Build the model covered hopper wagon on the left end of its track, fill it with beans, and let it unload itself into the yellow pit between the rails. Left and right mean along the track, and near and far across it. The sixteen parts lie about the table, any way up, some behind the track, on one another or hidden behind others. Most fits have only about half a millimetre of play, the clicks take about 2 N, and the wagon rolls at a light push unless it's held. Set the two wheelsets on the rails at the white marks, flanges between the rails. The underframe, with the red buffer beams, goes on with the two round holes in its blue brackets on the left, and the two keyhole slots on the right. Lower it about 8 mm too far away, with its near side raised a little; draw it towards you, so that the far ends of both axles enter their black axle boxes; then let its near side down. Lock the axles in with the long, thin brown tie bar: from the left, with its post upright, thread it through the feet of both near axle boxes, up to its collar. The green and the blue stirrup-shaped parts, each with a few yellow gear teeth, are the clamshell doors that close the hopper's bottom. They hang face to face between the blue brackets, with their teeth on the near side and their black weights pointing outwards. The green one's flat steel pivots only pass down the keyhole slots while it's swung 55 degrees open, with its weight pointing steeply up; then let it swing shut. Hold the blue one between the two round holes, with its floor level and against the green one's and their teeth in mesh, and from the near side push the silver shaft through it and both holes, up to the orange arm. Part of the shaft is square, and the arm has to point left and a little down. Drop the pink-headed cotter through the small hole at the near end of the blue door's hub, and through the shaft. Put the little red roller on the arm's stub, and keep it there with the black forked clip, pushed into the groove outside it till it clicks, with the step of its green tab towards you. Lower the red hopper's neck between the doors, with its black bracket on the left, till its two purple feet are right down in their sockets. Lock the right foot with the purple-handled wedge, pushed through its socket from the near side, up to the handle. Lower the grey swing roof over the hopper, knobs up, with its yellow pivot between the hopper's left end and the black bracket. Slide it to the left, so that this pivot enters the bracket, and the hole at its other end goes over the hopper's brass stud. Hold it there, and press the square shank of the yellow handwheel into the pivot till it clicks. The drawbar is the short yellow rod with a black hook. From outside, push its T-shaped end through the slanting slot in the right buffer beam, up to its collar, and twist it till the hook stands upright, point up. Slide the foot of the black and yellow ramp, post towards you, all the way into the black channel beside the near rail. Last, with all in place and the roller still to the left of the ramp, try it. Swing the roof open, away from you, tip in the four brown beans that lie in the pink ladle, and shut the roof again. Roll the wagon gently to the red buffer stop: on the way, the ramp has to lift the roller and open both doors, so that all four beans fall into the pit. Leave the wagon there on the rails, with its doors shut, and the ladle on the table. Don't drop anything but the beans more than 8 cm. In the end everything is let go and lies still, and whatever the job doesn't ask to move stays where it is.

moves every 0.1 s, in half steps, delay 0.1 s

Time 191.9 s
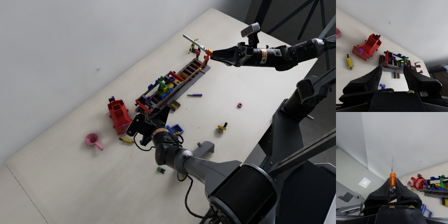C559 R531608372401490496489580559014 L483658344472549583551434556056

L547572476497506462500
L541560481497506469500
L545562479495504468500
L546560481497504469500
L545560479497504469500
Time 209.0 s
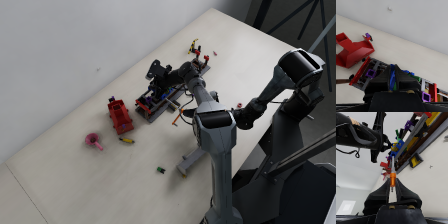C559 R514675360405521524528591532014 L480670390437571532534489593011

R491500511
R494500508
R498504503
R498504499
R500504497
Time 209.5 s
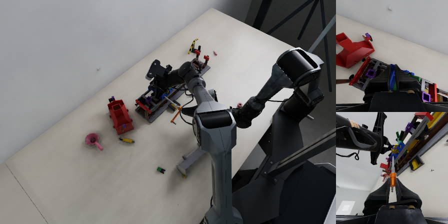C559 R513675362405520525528590533014 L480670390437571532534489593011

R501504498
R501504498
R501504498
R501504498
hold
hold
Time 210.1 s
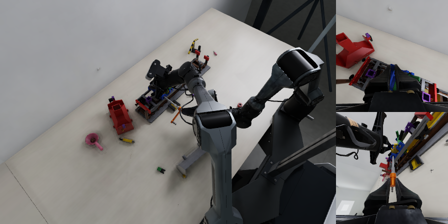C559 R513675362405521525528590533014 L480670390437571532534489593011

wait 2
R495500503
R491500508
R491498508
R490498510
R487500510
R488500508
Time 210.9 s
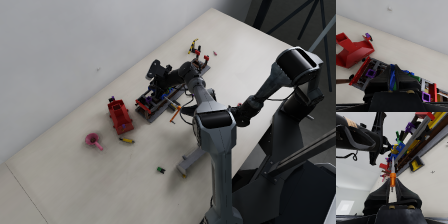C559 R511675363405521524528590533014 L480670390437571532534489593011

R488500511
R488500511
R490500510
R488500508
R487500510
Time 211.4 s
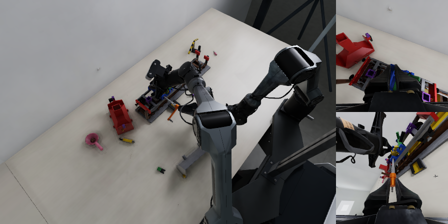C559 R509675365405521524529590533014 L480670390437571532534489593011

R490500510
R488502511
R488500511
R488500508
R487500510
